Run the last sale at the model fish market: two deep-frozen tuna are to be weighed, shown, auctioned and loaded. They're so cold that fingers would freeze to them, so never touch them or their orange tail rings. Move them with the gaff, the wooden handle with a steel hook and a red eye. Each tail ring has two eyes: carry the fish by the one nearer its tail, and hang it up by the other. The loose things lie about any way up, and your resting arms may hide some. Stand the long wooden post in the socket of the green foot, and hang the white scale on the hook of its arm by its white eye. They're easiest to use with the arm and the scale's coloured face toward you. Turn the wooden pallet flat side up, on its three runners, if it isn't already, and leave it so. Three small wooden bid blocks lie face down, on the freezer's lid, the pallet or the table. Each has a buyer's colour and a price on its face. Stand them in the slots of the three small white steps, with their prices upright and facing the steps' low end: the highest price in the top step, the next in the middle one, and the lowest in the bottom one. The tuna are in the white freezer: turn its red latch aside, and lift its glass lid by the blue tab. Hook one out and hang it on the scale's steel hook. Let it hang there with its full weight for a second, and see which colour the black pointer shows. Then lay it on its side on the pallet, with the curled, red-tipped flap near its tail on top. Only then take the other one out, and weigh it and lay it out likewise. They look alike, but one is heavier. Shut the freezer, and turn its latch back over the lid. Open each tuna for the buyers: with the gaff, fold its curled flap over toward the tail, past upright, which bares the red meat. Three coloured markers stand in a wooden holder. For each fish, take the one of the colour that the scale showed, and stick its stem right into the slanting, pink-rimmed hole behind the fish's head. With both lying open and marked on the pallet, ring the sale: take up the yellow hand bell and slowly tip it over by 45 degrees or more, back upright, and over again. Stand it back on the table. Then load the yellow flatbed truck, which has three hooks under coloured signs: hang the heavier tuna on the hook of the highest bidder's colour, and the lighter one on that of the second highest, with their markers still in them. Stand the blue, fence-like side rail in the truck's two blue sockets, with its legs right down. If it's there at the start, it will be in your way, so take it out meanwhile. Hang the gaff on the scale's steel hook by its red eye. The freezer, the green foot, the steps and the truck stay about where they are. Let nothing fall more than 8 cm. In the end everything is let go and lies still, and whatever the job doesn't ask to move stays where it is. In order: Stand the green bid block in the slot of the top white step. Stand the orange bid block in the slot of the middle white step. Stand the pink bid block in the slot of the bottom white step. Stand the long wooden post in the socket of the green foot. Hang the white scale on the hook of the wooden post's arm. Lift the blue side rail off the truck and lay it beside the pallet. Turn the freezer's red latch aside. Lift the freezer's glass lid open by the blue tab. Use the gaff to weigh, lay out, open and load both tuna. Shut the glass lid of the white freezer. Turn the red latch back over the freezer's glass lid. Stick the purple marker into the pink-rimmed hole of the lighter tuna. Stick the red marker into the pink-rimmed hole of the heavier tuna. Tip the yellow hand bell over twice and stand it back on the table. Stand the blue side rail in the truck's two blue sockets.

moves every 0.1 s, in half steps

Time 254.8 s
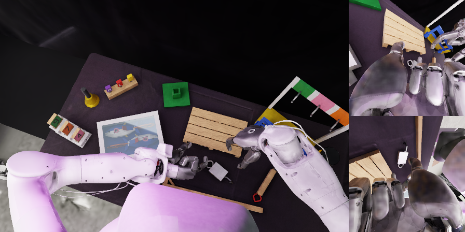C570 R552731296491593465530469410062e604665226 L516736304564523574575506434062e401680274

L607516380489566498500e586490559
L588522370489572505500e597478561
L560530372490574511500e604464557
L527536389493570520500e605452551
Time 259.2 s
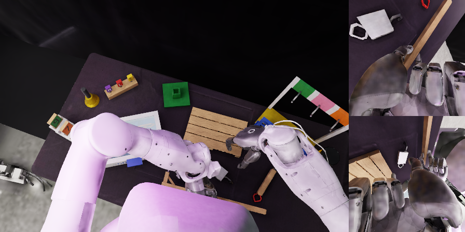C570 R552731296491593465530469410062e604665226 L531748265575563481475502403016e452654294

L496500507511510493490e494498501
L494500510514514490490e488496503
L493498512520518489490e486496503
L493496514523520486490e484496504
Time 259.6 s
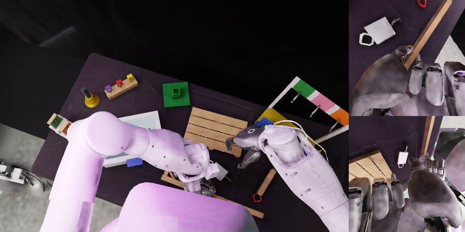C570 R552731296491593465530469410062e604665226 L529747267577560480464516408016e450653295

L494496518525522484490e482496502
L496494517527526483490e482496502
L498490519529526483490e482494502
L499488521528526481490e480494503
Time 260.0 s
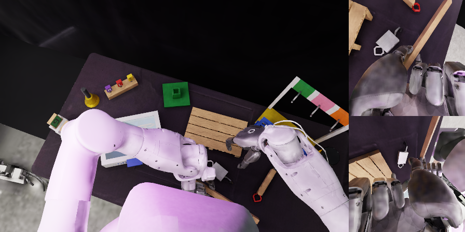C570 R552731296491593465530469410062e604665226 L529746271581554477451540423016e446652295

L501488520530528480490e480494503
L502486518528526481490e482494502
L504484518526524481490e482494502
L504484518525522484490e484496502
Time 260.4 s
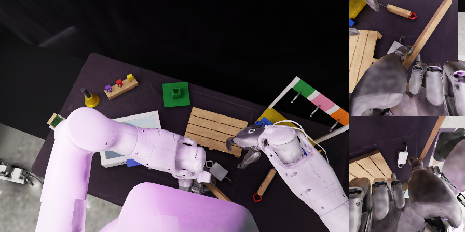C570 R552731296491593465530469410062e604665226 L529743275583548471445562444016e442651296

L505484513521520487490e486496501
L505486511516516490490e488498501
L504490507512512491490e492498500
L503494503507506494490e494498499
